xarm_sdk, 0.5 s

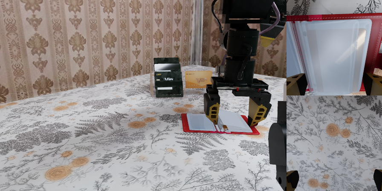R 266 -226 171, 17 8 -98, 34 -94 -1, 92. L 208 59 21, 0 0 -100, -77 -64 0, 70. Camera -8 536 228, 69 -65 -30, -69 -73 0
right.set_servo_cartesian([266.4, -226.2, 170.8, -179.4, -10.9, 20.0])
right.set_gripper_position(833)
left.set_servo_cartesian([208.2, 59.4, 21.2, -179.7, 0.0, -50.0])
left.set_gripper_position(638)

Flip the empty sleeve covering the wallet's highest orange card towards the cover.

right.set_servo_cartesian([266.4, -226.2, 170.9, -179.4, -10.9, 20.0])
right.set_gripper_position(825)
left.set_servo_cartesian([204.3, 63.5, 18.4, -179.7, 1.0, -49.5])
left.set_gripper_position(545)
